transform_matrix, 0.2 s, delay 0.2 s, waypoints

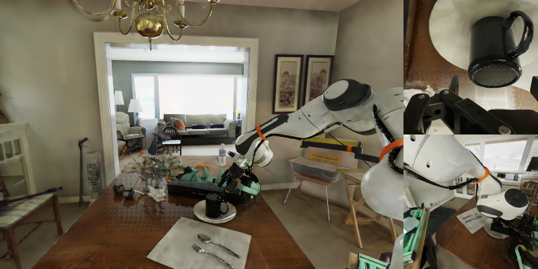R 647 -262 128, 43 39 -81, -70 71 -3, 88. Camera 159 543 592, 60 -78 -18, -79 -61 1
matrix: -0.569 -0.699 0.433 0.647 -0.577 0.715 0.395 -0.262 -0.586 -0.025 -0.810 0.128; gripper: 0.088

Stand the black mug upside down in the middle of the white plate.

matrix: -0.653 -0.696 0.298 0.634 -0.635 0.718 0.286 -0.265 -0.413 -0.003 -0.911 0.213
